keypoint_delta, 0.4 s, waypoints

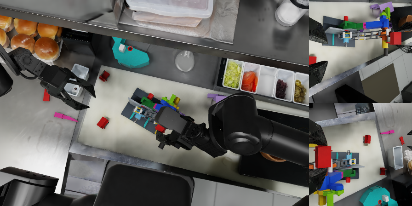R 28 833 128, -43 86 28, 50 -4 87, 44. L -219 829 211, 57 77 -29, -49 5 -87, 36. Camera 1110, 0 97 24, 100 0 0

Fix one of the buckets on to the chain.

R502501503508499516495499491 L500500500498500496502500504
